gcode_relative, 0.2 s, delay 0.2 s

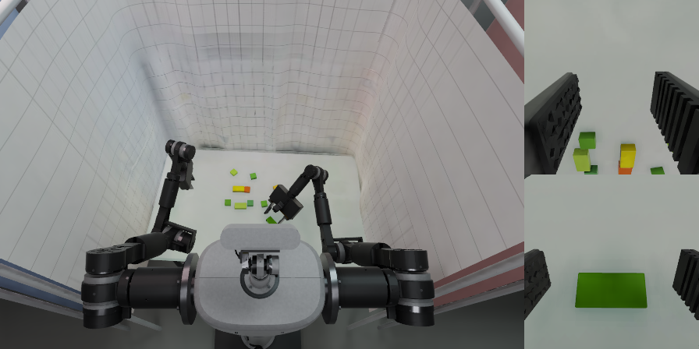R 398 -65 61, -44 54 -71, 78 63 0, 73. L 548 313 116, 1 -9 -100, 100 0 1, 41. Camera -172 7 1357, 53 -2 -85, 0 -100 2

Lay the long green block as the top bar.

T1 G91 G1 X-0.3 Y0.0 Z-10.5 A0.0 B0.0 C0.0 S73.3
T2 G91 G1 X0.0 Y0.0 Z0.0 A0.0 B0.0 C0.0 S41.0
